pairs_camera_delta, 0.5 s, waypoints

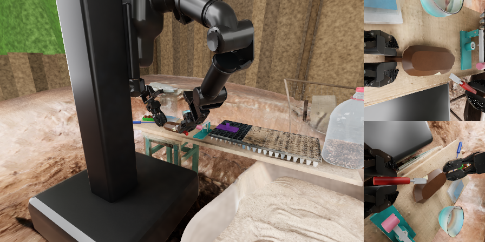R 13 52 1052, -29 46 84, 91 -14 39, 18. L -124 21 1267, 47 88 -5, -58 26 -77, 14. Camera 447, 0 -95 -32

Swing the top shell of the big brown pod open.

R: position x=+0 y=+0 z=+0 rotation rx=+0.0 ry=+0.0 rz=-0.1 grip=-18 | L: position x=-11 y=+7 z=-19 rotation rx=+0.1 ry=-11.5 rz=-3.6 grip=-14
